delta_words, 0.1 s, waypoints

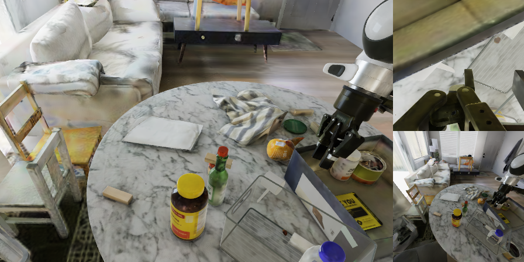R 309 397 419, -28 93 -25, -8 -28 -96, 41. Camera 569, 4 62 78, 100 -6 0

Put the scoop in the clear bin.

R left 42 down 15 away 11 tipaway 3 ccw 9 tipright 1 close 6
